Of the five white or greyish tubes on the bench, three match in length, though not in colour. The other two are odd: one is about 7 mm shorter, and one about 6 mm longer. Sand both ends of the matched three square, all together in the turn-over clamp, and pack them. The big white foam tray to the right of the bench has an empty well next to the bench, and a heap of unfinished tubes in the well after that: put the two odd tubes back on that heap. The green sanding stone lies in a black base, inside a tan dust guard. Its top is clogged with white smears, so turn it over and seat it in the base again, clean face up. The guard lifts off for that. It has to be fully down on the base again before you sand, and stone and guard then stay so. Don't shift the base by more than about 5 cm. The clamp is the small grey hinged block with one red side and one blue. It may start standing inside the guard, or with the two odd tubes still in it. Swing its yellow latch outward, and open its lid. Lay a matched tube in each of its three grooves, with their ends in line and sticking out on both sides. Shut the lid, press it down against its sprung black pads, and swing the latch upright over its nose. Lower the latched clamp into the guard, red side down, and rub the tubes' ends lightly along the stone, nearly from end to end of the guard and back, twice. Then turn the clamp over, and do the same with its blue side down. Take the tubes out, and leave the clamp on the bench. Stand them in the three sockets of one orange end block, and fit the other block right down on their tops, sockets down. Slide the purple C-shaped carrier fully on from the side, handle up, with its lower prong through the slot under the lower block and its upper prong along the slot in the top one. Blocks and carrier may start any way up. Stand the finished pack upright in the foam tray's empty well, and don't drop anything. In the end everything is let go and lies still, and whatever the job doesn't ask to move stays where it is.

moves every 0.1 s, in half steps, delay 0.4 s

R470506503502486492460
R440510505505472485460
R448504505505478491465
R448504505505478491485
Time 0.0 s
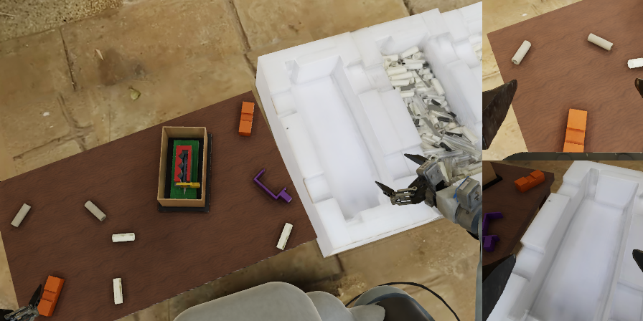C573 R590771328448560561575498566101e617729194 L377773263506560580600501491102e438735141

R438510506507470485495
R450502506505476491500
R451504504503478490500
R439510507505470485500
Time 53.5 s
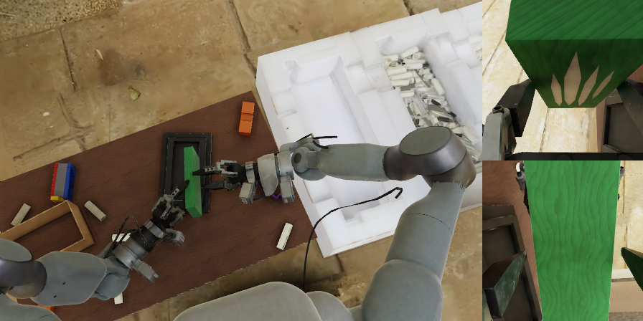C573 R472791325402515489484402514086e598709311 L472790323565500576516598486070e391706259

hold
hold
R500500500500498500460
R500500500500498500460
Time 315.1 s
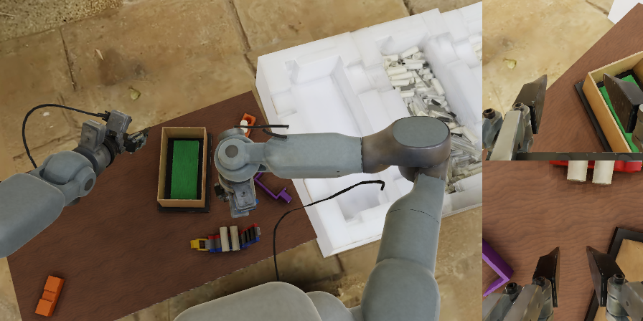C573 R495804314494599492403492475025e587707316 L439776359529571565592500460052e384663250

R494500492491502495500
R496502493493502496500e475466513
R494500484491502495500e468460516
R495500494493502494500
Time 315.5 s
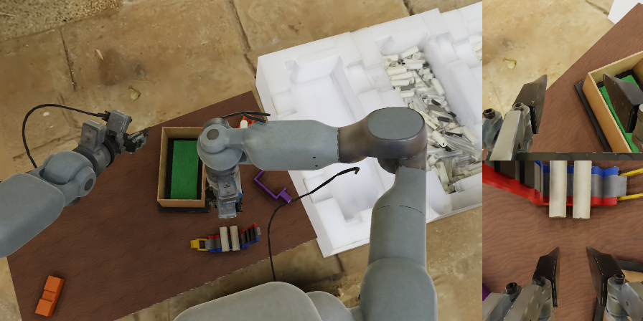C573 R492804306501596471402496482025e576705320 L439776359529571565592500460052e384663250

R497500495493502496500
R497500491492500498500e477478508
R495500488492500498500e472472508
R497500495493500496500
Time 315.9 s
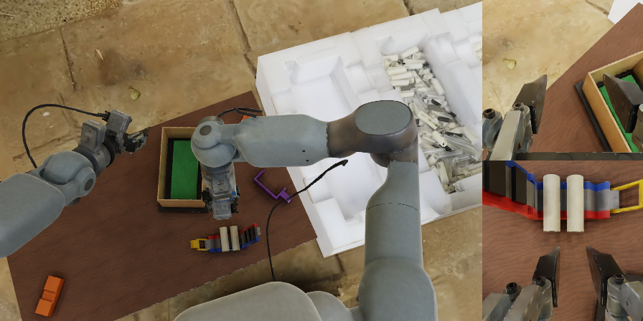C573 R491805303503594465401498485025e571701322 L439776359529571565592500460052e384663250

R499500498
hold
Re491484503
Re491484503
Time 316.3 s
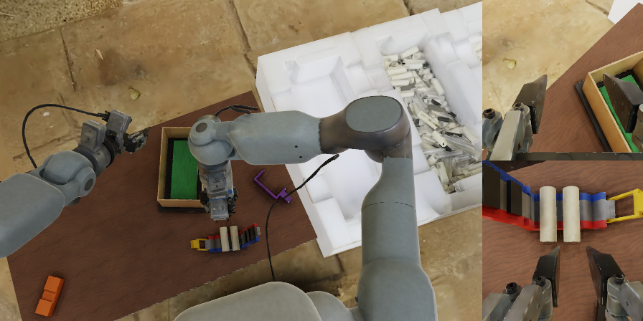C573 R490805301505591459401499486025e568699323 L439776359529571565592500460052e384663250

R499496504
R498496501
hold
hold
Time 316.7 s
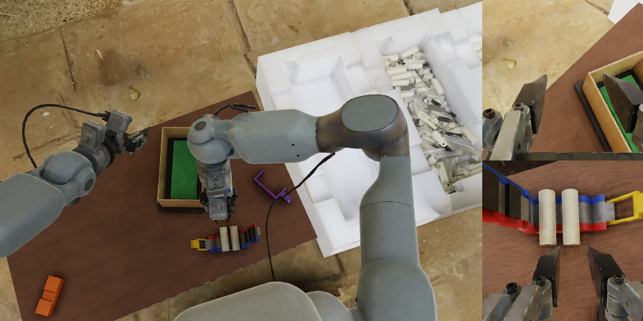C573 R490805300505591459401500487025e566698323 L439776359529571565592500460052e384663250

R498514491
R500526485
R503532482
R503520489
R500514492e487494502
R498516493e487492502
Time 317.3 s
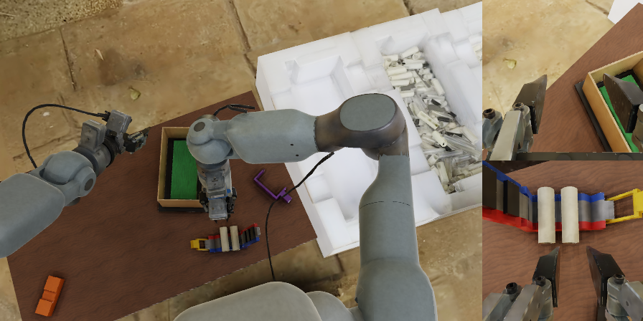C573 R490807300505591459401499486025e565698324 L439776359529571565592500460052e384663250

R502516494
R501512496
R502512494
R502512492
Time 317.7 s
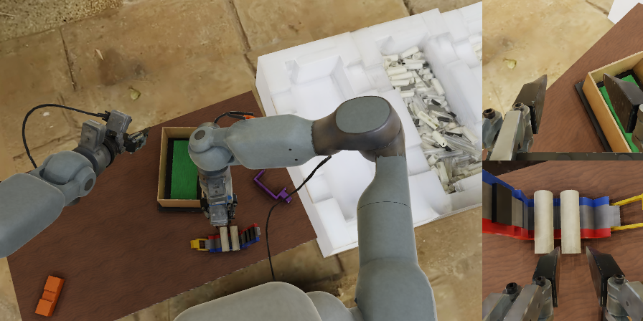C573 R490812297505591458401499486025e564699323 L439776359529571565592500460052e384663250

R502512492
R500510494
R499508496
hold
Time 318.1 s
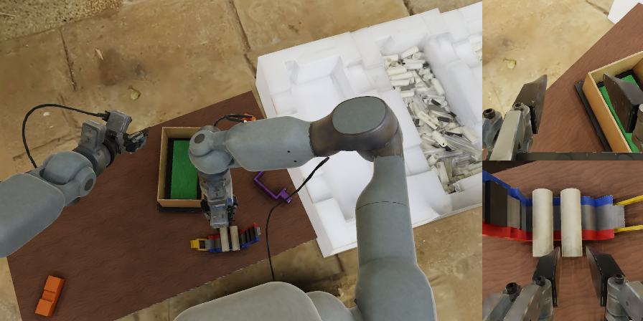C573 R490814297505591459401499486025e563700323 L439776359529571565592500460052e384663250

hold
hold
R501500498501500498475
R500500500500500500475
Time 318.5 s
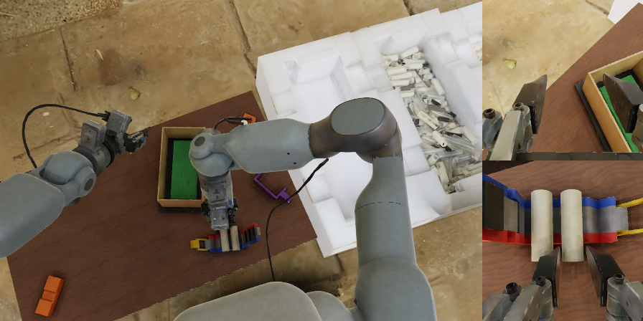C573 R490815296505591459401499486025e563700323 L439776359529571565592500460052e384663250

R500500500500500500483
R500500500500500500483
R500500500500500500483
hold
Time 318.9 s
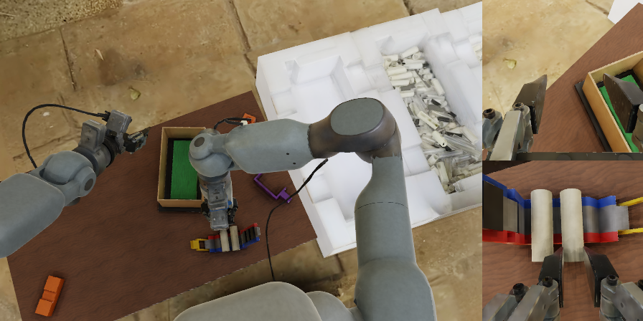C573 R490815296505591459401500486019e564699323 L439776359529571565592500460052e384663250

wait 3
R501456504502500501490
R502412507504500501490
R500392529517498505490
R503400545529494509490
R510428551534492510490
R509452553536494511490
R510476549536494511490
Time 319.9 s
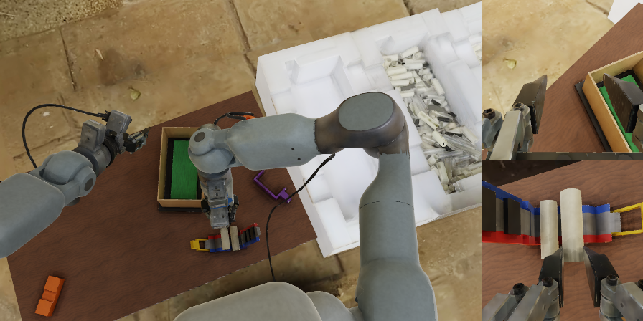C573 R491803299504593464401500487019e567693324 L439776359529571565592500460052e384663250

R512488552537494509490
R514496550537494509490
R512496552537494509490
R515496548535494508490
